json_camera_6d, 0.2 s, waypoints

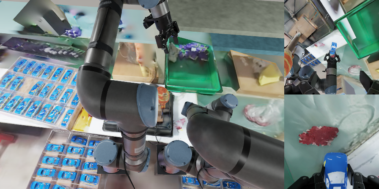R 375 144 1016, -14 36 92, -76 56 -33, 46. L 148 -229 766, 39 71 59, 62 -68 39, 88. Camera 966, 0 -51 -86
{"right": {"position": [0.375, 0.144, 1.016], "rotation": [0.636, 0.745, -0.201, -0.759, 0.559, -0.333], "gripper": 0.046}, "left": {"position": [0.148, -0.229, 0.766], "rotation": [-0.676, -0.211, 0.706, 0.623, -0.676, 0.395], "gripper": 0.088}}

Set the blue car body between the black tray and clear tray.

{"right": {"position": [0.375, 0.141, 1.013], "rotation": [0.637, 0.744, -0.201, -0.759, 0.559, -0.334], "gripper": 0.006}, "left": {"position": [0.148, -0.229, 0.766], "rotation": [-0.678, -0.210, 0.705, 0.622, -0.675, 0.397], "gripper": 0.088}}
